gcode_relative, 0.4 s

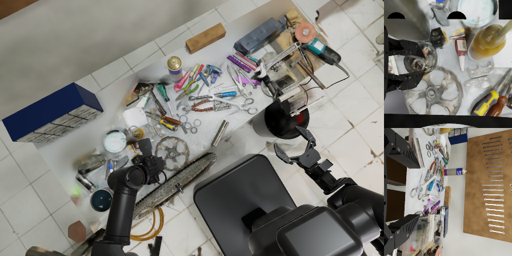R 268 -241 155, 95 13 -28, 15 -99 3, 108. L 413 314 41, 0 11 -99, -27 -96 -10, 37. Camera 397 134 1110, 8 -5 -100, -49 -87 0

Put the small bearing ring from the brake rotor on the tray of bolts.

T2 G91 G1 X0.7 Y0.3 Z0.6 A-0.1 B-0.1 C0.1 S49.8
